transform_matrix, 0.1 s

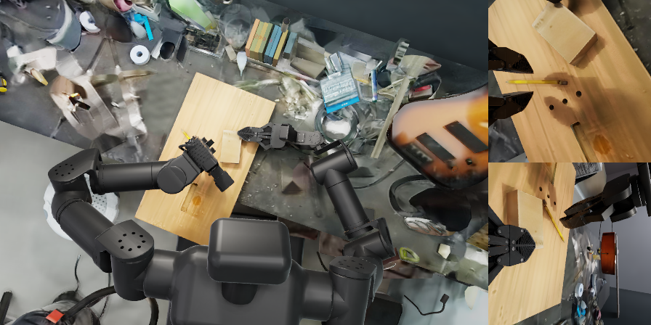R 395 54 71, 1 93 -36, 100 -1 1, 0. L 316 185 79, 15 18 -97, -74 67 0, 32. Camera 165 16 1408, 10 1 -99, 15 -99 0
right matrix: -0.005 1.000 0.009 0.395 0.363 -0.007 0.932 0.054 0.932 0.008 -0.363 0.071; gripper: 0.000
left matrix: -0.650 -0.744 0.153 0.316 -0.723 0.668 0.176 0.185 -0.233 0.004 -0.972 0.079; gripper: 0.032

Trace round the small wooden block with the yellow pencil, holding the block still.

right matrix: 0.005 1.000 0.008 0.393 0.374 -0.009 0.928 0.054 0.928 -0.001 -0.374 0.066
left matrix: -0.658 -0.737 0.155 0.313 -0.716 0.676 0.175 0.183 -0.234 0.004 -0.972 0.079
